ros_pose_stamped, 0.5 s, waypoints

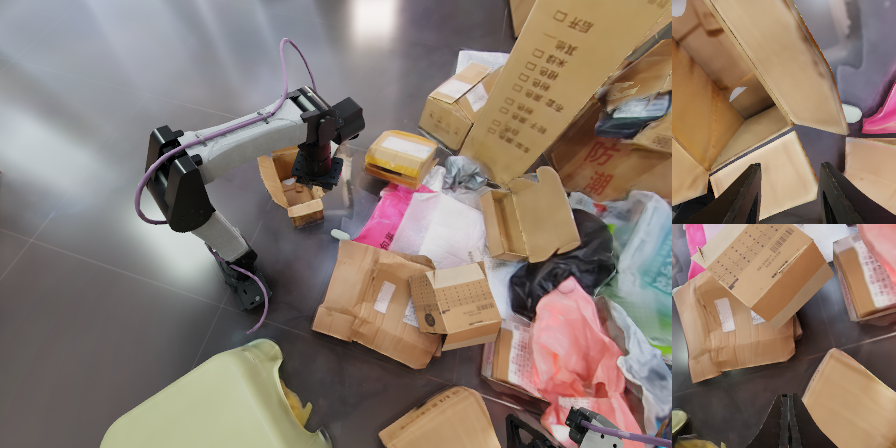R 251 -213 292, 36 49 -79, 39 -85 -35, 0. L 256 340 176, 1 4 -100, 69 -72 -2, 30. Camera 76 -18 810, 23 36 -90, 84 -54 0
right_pose: {position: {x: 0.2514, y: -0.2132, z: 0.2917}, orientation: {x: -0.934, y: -0.154, z: -0.229, w: 0.226}}
right_gripper: {position: 0.0000}
left_pose: {position: {x: 0.2560, y: 0.3402, z: 0.1764}, orientation: {x: -0.929, y: -0.371, z: -0.010, w: 0.017}}
left_gripper: {position: 0.0304}

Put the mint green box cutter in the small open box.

right_pose: {position: {x: 0.2515, y: -0.2131, z: 0.2919}, orientation: {x: -0.934, y: -0.154, z: -0.230, w: 0.226}}
left_pose: {position: {x: 0.2922, y: 0.2735, z: 0.1670}, orientation: {x: -0.998, y: -0.047, z: 0.019, w: -0.021}}
left_gripper: {position: 0.0348}
